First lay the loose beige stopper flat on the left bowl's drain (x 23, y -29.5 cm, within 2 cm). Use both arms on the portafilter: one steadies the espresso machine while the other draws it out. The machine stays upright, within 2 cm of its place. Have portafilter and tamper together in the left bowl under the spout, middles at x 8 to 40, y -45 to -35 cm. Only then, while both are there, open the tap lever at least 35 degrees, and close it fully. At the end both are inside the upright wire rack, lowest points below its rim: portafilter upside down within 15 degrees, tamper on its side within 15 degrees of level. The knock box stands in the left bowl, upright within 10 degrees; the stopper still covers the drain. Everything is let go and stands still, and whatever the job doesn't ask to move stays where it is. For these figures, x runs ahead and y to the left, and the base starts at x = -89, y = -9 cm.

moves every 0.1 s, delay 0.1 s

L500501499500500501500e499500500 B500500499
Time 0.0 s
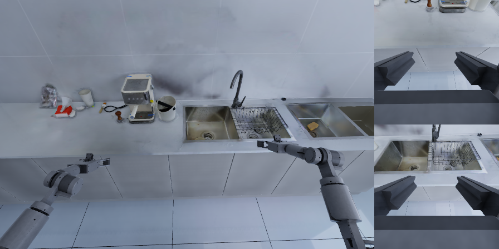C543 R612683414498566575600502502075e619640273 L387700398500568573600500500076e383642258 E500543

R500502498 L500505495498502505500e497499499
R500502498 L499510490497504510500e495499498
R500502499 L497513486496506514500e493498496
L495514482495507518500e491498495
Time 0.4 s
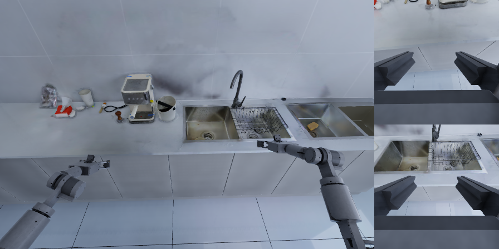C543 R612683415498566575600502502075e619640273 L386702395496570571599510497076e381642257 E500543

L494514480496508521500e489497494
L494512479497510525500e487497493
L495507478498511527500e487496492
L498501479499513528500e486496492
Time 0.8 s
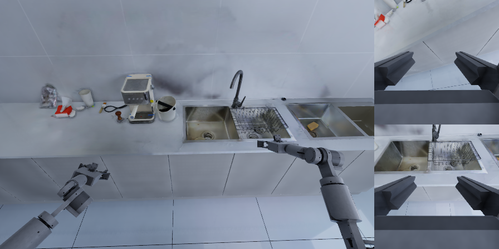C543 R612683415498566575600502502075e618640273 L384708387480569569589542483076e376640254 E500543

L503496479501514529500e486495491
L511491480504515528500e487495490
L520486479506517527500e487495489
L529483477508518525500e487494489
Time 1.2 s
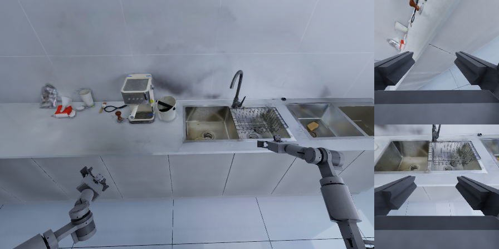C543 R612683415498566575600501502075e618640273 L387705378469555577558576469076e371638250 E500543

L537482475509519522500e487494490
L544482471510520519500e488494490
L549483467510520515500e489494489
L551484463509520512500e491495490
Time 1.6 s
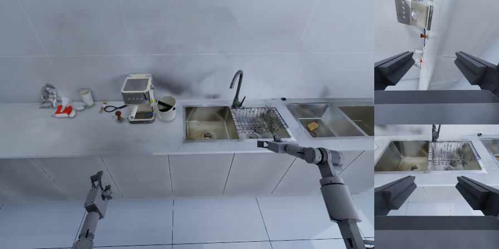C543 R612683415498566575600501502075e618640273 L404697367480534592522593470076e366636245 E500543

L549486461509518510500e492495491
L543488463508516507500e494496493
L535490467506513504500e494496494
L524493474504509503500e496497496
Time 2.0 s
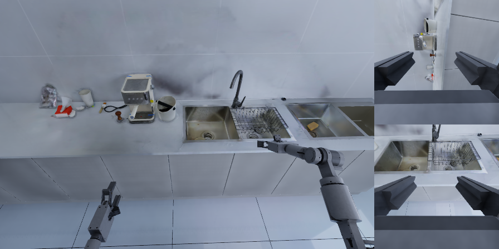C543 R612683415498566575600501502075e618640273 L424691351501520598503598480076e363634242 E500543

L514496485503506502500e498499498
L505499495e499499499
hold
hold
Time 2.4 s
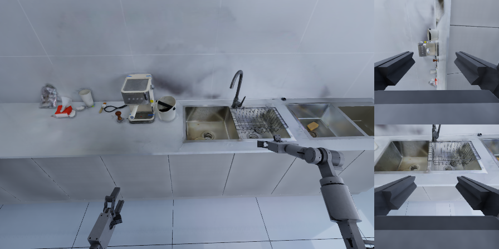C543 R612683415498566575600501502075e618640273 L430689345508517598499599483076e362634241 E500543

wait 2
R488510489496499500500e496501497
R458535460487497501500e483503489
R429556426478496501500e469504480
R418559402473496499500e461503474
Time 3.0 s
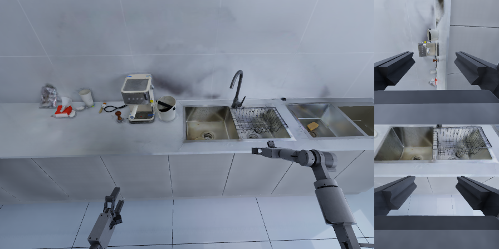C543 R599693402495575565600503504075e613641270 L430689345508517598499599483076e362634241 E500543

R425546395474497497500e460501473
R443528409479499497500e467499476
R467513442487500497500e479499485
R488503479496500498500e492499494
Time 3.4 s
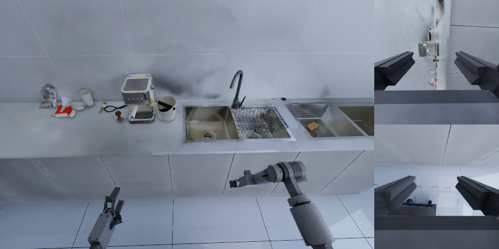C543 R571711363496593536600501506075e599641261 L430689345508517598499599483076e362634241 E500543

R498500497
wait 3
B505500500
B510501500
B515501501
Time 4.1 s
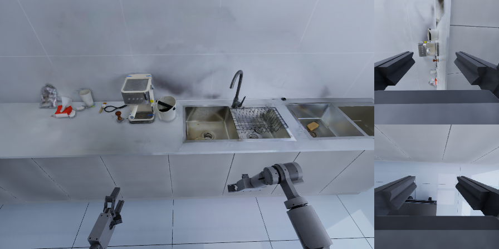C543 R570711360498594534600500506075e597641260 L430689345508517598499599483076e362634241 E500543

B518502501
B519502501
B519503500
B519503500
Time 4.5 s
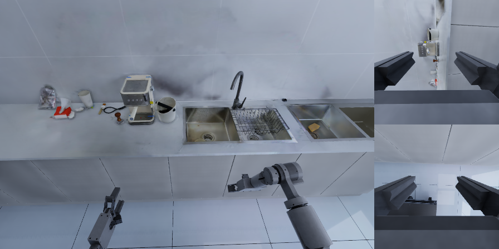C543 R566713364498594534600500506075e593643264 L426691350508517598499599483076e358635245 E500543

B519503500
B520503500
B520502501
B520502501
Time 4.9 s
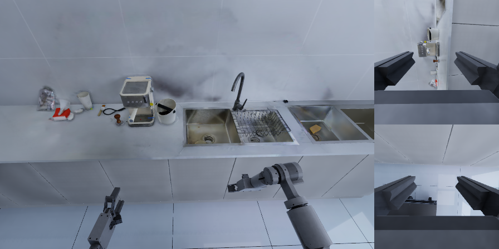C543 R566713359497594534600500506075e594642260 L426691345508517598499599483076e358635240 E500543

B520502501
B519503500
B519503500
B519503501
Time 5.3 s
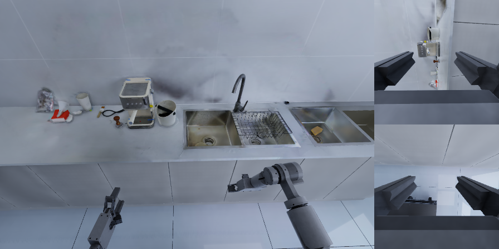C543 R565713359498594534600500505075e592642258 L425691345509517598498599483076e356635241 E500543

B519503501
B520502500
B520502501
B520502501
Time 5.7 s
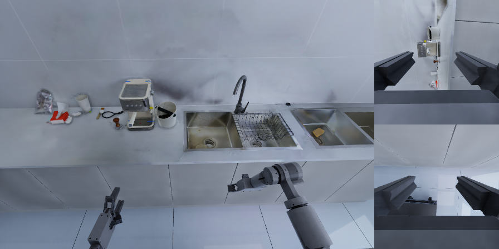C543 R567714364498594534600500506075e595644264 L427693350508517598499599483076e359637246 E500543

B520503501
B519503501
B519503501
B519503500
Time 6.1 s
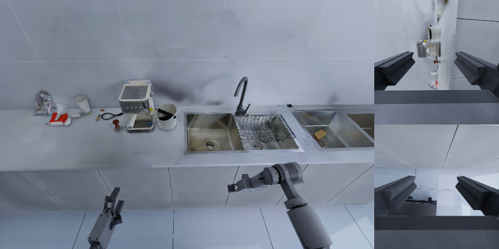C543 R565714357498594534600500505075e592644256 L425693343509517598498599483076e356637239 E500543

B519503500
B520502501
B520502501
B520502501
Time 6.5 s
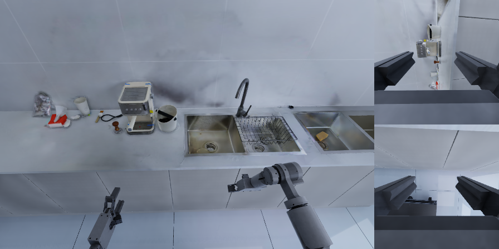C543 R568712360497594534600500507075e597641260 L429690345507517598499599483076e361634240 E500543

B520503501
B520503500
B519503500
B519503501
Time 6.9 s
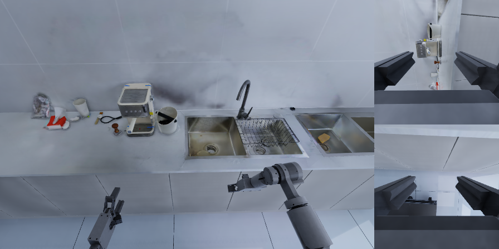C543 R565713359498594534600500506075e593642259 L425691346508517598498599483076e357635241 E500543

B519503501
B519502501
B520502501
B520502501
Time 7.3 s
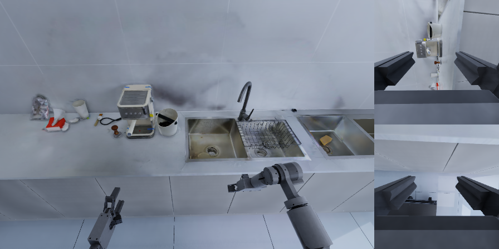C543 R567714359498594534600500505075e594644259 L427692346509517598498599483076e359637242 E500543

B520503501
B520503500
B519503500
B519503501
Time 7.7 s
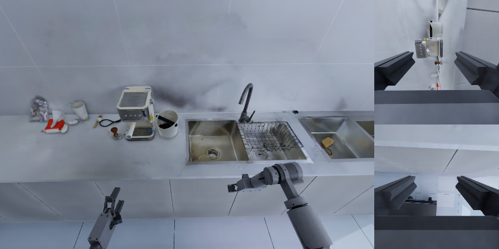C543 R564713360498594534600500506075e592643260 L424691345508517598499599483076e357636241 E500543

B519503501
B519502501
B520502501
B520502501
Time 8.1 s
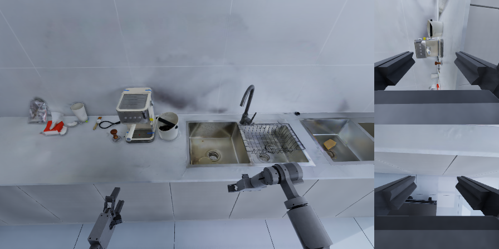C543 R566709360497594534600500506075e594639260 L427687345508517598499599483076e359632241 E500543

B520503500
B520503500
B519503501
B519503501
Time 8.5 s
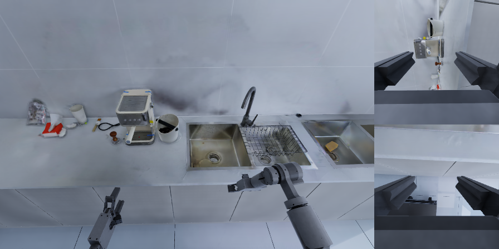C542 R562712359498594534600500505075e589642259 L422690346509517598498599483076e353634242 E500543

B519502501
B519502501
B520502500
B520503500
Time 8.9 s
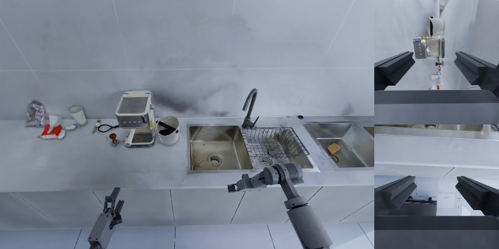C543 R569712358497594534600500507075e598642258 L430691342507517598499599483076e362635237 E500543

B520503501
B520503501
B520503501
B519503501
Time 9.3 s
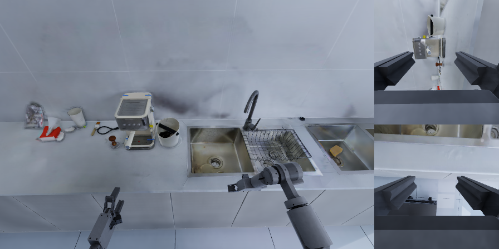C543 R565713360497594534600500507075e593643260 L425691345507517598499599483076e358636240 E500543

B519503500
B519502500
B519502501
B520502501
